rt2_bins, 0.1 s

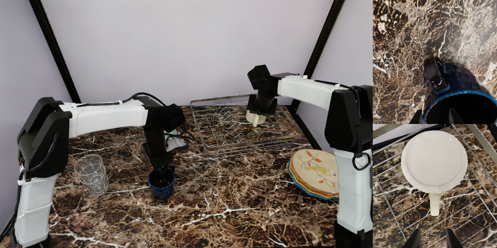R 514 -295 139, 53 -20 -83, -35 -94 0, 30. L 264 101 93, -1 -3 -100, -86 -52 2, 31. Camera -179 20 667, 76 -1 -65, -1 -100 0

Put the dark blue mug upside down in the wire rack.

0 128 128 128 128 128 128 173 127 129 126 129 129 128 167
